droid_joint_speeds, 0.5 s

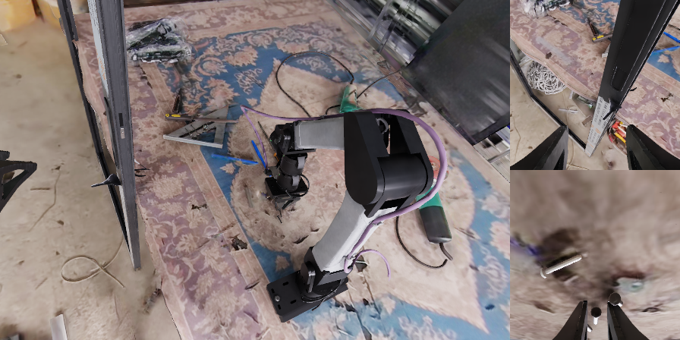R joints -9 106 52 -55 0 0, 208 -283 14, -30 5 -95, -15 -99 -1, 13. L joints 12 68 67 -49 42 38, 310 198 297, 60 -56 -57, -68 -74 2, 38. Camera 22 23 675, 40 -36 -84, -38 -90 20

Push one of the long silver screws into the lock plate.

[0.00, -0.02, 0.01, -0.02, 0.01, 0.00, 1.00, 0.00, 0.00, 0.00, 0.00, 0.00, 0.00, 0.58]
